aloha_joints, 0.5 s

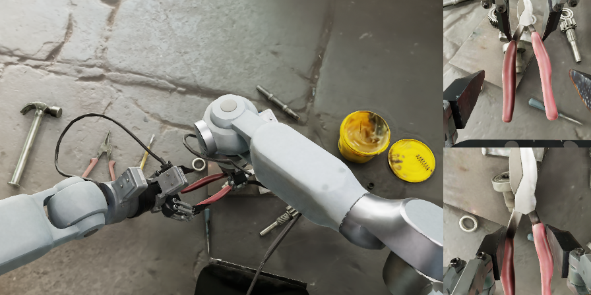R joints -9 86 -55 61 151 19 73, 456 62 121, 0 0 -100, -76 -65 0, 41. L joints 52 -35 25 -97 -37 12 7, 413 117 151, 48 -57 -67, -76 -64 0, 81. Camera 109 -4 1187, 36 9 -93, 24 -97 0
[0.909, -0.614, 0.442, -1.698, -0.647, 0.217, 0.130, 0.80, -0.150, 1.495, -0.958, 1.065, 2.628, 0.324, 1.281, 0.40]

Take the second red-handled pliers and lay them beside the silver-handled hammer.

[0.864, -0.729, 0.471, -1.581, -0.609, 0.211, 0.143, 0.85, -0.149, 1.495, -0.958, 1.063, 2.628, 0.323, 1.281, 0.00]
